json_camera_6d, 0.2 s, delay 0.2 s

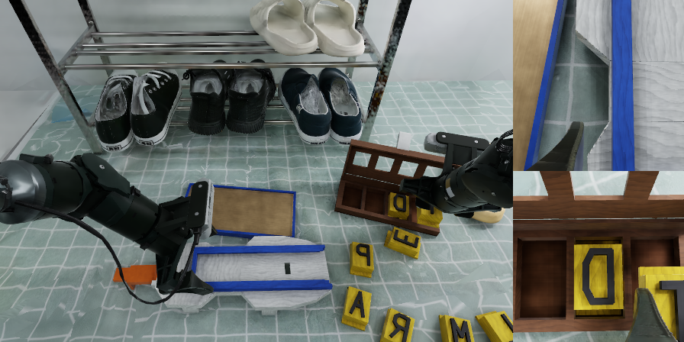R 320 55 574, 18 26 95, 95 21 -24, 35. L -79 138 504, 55 56 62, 2 74 -68, 94. Camera 527, 0 -69 -72
{"right": {"position": [0.320, 0.055, 0.574], "rotation": [0.261, -0.942, 0.211, 0.948, 0.209, -0.240], "gripper": 0.035}, "left": {"position": [-0.079, 0.138, 0.504], "rotation": [0.834, -0.385, -0.395, 0.019, 0.736, -0.677], "gripper": 0.094}}

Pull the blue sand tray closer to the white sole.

{"right": {"position": [0.320, 0.055, 0.574], "rotation": [0.261, -0.942, 0.211, 0.948, 0.209, -0.240], "gripper": 0.000}, "left": {"position": [-0.080, 0.147, 0.506], "rotation": [0.835, -0.388, -0.390, 0.014, 0.723, -0.690], "gripper": 0.094}}
